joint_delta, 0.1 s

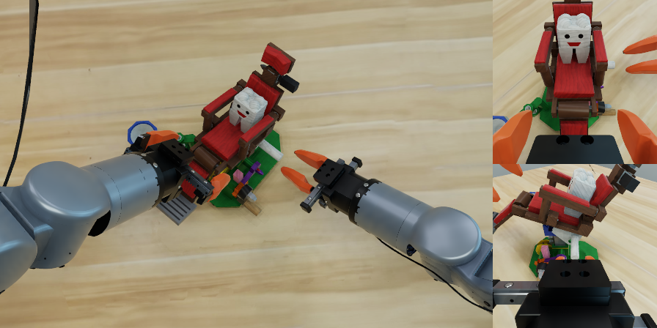R joints 45 102 -28 -45 0 -1, 327 -84 133, 62 61 -49, 71 -71 1, 27. L joints -48 100 -77 29 3 -3, 325 53 199, 43 -44 -79, -71 -71 1, 85. Camera 138 1 756, 30 -2 -95, -8 -100 0

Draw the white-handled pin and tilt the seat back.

R500486507510501500501 L499491499509502499501
